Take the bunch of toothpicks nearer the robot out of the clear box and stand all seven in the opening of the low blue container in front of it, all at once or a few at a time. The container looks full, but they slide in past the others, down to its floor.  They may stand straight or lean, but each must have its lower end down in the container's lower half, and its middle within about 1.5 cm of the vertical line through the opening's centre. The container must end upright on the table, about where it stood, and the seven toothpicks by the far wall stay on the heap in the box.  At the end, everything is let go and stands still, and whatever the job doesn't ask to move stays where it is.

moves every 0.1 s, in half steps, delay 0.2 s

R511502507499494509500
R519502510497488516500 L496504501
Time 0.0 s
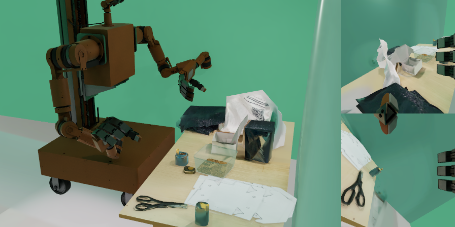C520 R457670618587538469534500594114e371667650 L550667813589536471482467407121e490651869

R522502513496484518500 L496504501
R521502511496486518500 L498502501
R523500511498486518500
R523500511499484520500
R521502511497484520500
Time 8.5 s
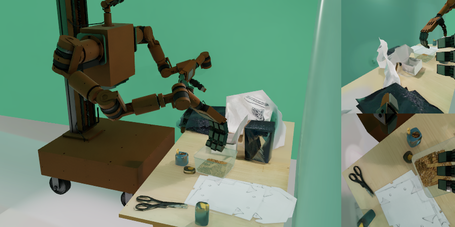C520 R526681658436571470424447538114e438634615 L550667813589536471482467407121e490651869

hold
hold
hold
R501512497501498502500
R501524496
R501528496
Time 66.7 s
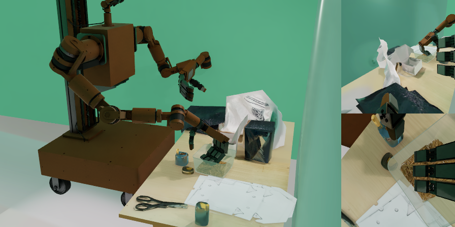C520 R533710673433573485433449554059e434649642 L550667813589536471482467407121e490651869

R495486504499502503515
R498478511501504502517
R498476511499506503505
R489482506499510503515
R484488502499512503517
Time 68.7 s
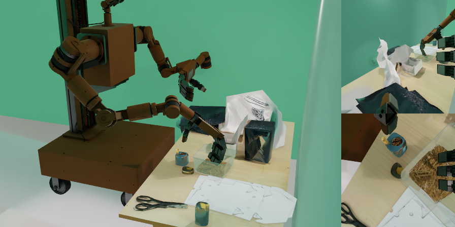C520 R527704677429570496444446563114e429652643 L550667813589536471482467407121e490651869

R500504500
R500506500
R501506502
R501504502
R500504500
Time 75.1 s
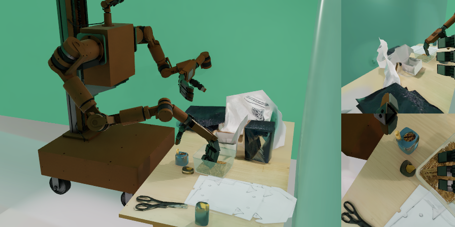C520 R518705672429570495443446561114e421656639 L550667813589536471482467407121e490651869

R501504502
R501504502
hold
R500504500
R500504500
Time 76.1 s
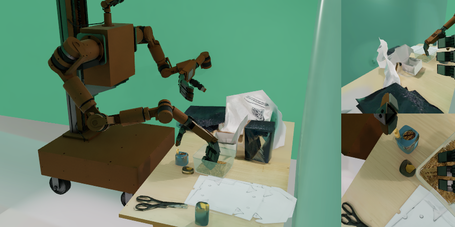C520 R519707672429570495443446562114e421656639 L550667813589536471482467407121e490651869

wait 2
R503500501
R505498502
R509498501
R510500503
R510500503
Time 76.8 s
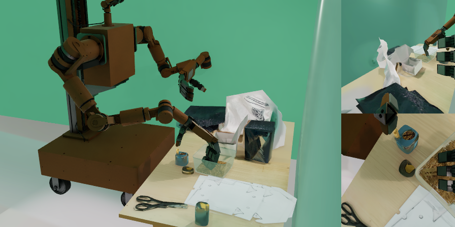C520 R519708672429570495443446562114e421656640 L550667813589536471482467407121e490651869

R507500502
R505500502
R507500502
R507500502
R508500504
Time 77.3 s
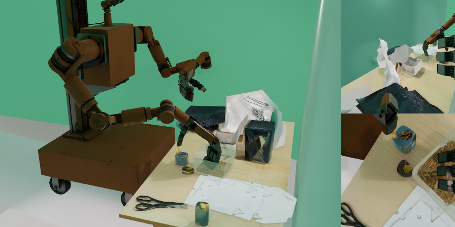C520 R521708673429570495443446562114e423656640 L550667813589536471482467407121e490651869

R505500502
R505498502
R505500502
R504500501
R504500501
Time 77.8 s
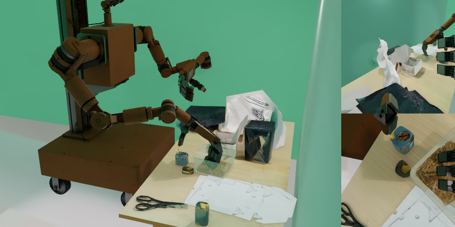C520 R522708674429570495443446562114e424655641 L550667813589536471482467407121e490651869

R505500502
R505500502
R505500502
R505500502
R505498502
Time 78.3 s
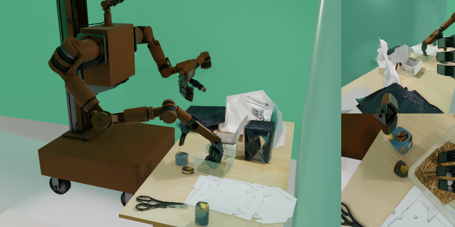C520 R523708674429570495443446562114e425654641 L550667813589536471482467407121e490651869

R504498501
hold
hold
hold
hold
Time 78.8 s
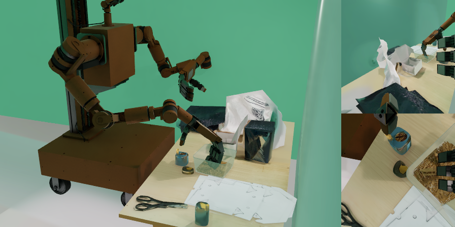C520 R524708674429570495443446562114e426654641 L550667813589536471482467407121e490651869

R501494496
R499488492
R499488496
R500488500
R495492493500498500500
R493498486500494500500
R491500482500494500500
R491498486500494500500
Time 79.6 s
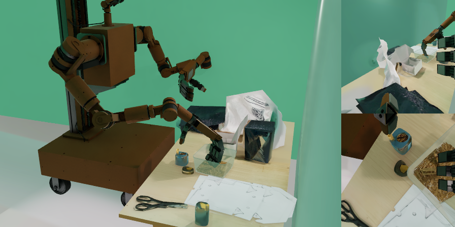C520 R524705673429570494442446561114e426654640 L550667813589536471482467407121e490651869

R491498486500494500500
R494498489500494500500
R494500489
R495500491500496500500
R495500491
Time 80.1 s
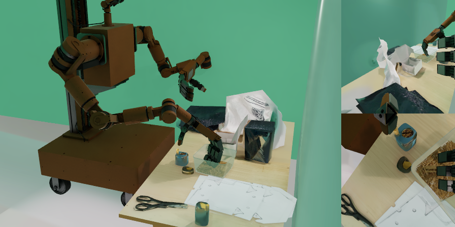C520 R522705670429570490438446558114e425654637 L550667813589536471482467407121e490651869

R495498493500496500500
R496500495
R498502501
R499506503
R499506503
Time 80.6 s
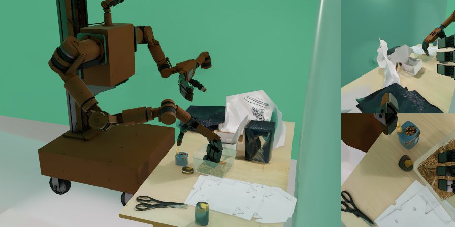C520 R521705668430570487437447556114e424654636 L550667813589536471482467407121e490651869

R501504502
R501504502
R499506504
R499504504
R499504503503500501500
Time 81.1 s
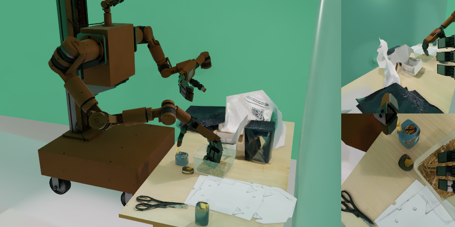C520 R521705667430570487437447556114e424654636 L550667813589536471482467407121e490651869

R501504502
hold
R500504500
R500504500
R500504500
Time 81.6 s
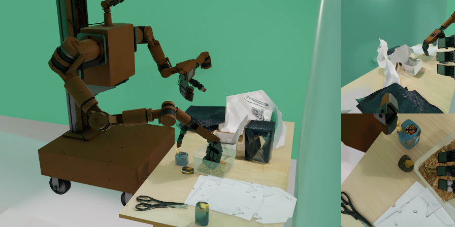C520 R521707668430570488437446556114e424654636 L550667813589536471482467407121e490651869

R500504500
R499504503
hold
hold
hold
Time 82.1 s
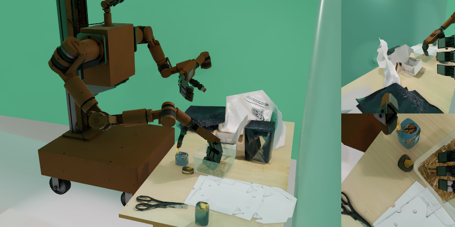C520 R521708668430570488437446556114e424654636 L550667813589536471482467407121e490651869

hold
R504500499
R506498500
R504498501
R504498501
R504500501
R504500501
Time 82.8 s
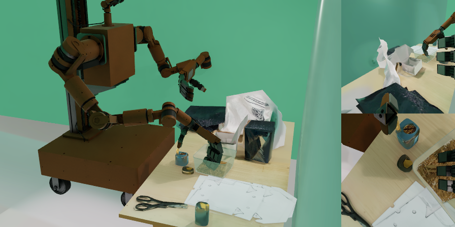C520 R521708668430570488437446556114e425654637 L550667813589536471482467407121e490651869

R504500501
R504500501
R504500501
R503500503
R503500503
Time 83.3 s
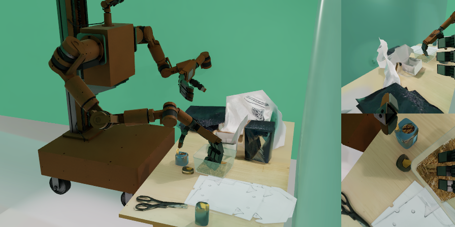C520 R522708668429570488437446556114e426653637 L550667813589536471482467407121e490651869

R505500502
R504500501
R504500501
R505500502
hold
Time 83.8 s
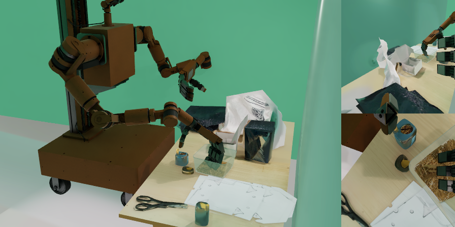C520 R523708669429570488437446556114e427653637 L550667813589536471482467407121e490651869

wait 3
R499494496
R497488492
R500488494
R501488497
R495492498
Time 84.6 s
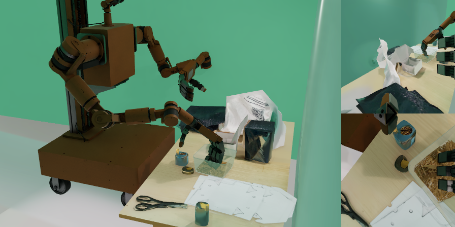C520 R524707669430570488437446555114e427652637 L550667813589536471482467407121e490651869

R491498493
R491500493
R490500495
R490500495
R492500495
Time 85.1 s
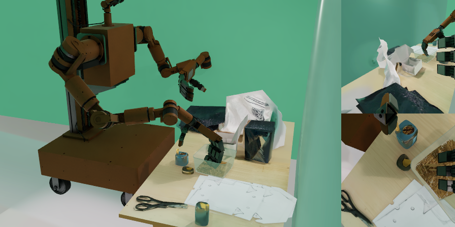C520 R523705668430570488437446556114e426653636 L550667813589536471482467407121e490651869

R494500496
R497500499
R498502501
R499504503
R501506502
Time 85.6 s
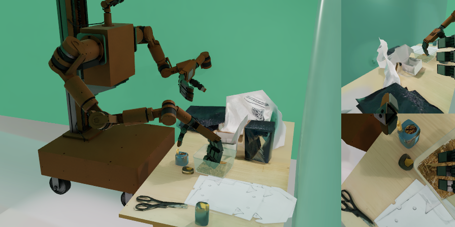C520 R521705667430570488437446556114e425653635 L550667813589536471482467407121e490651869

R501504502
R501504502
R501506502
R499506503
R499504503
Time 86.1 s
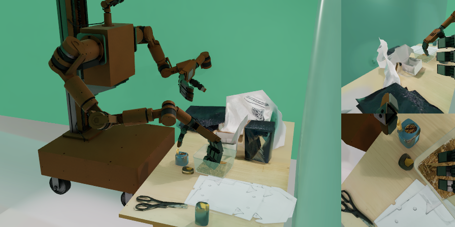C520 R521706667430570488437446556114e425653635 L550667813589536471482467407121e490651869

hold
R500504500
R500504500
R500506500
R501504502
